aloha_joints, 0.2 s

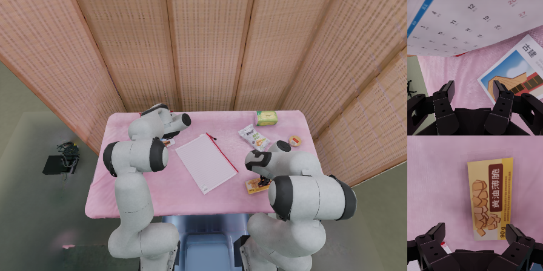R joints -43 0 38 -158 18 152 11, 367 -273 78, -6 15 -99, -98 -21 3, 85. L joints 7 32 -10 -112 68 132 -83, 631 326 81, 19 61 -77, -23 -73 -64, 57. Camera -92 34 1256, 52 0 -85, 2 -100 1
[0.126, 0.560, -0.177, -1.960, 1.191, 2.308, -1.442, 0.67, -0.757, 0.000, 0.666, -2.757, 0.323, 2.660, 0.192, 1.00]

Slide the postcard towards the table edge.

[0.126, 0.560, -0.177, -1.960, 1.191, 2.308, -1.442, 0.67, -0.774, -0.055, 0.638, -2.785, 0.418, 2.615, -0.024, 1.00]
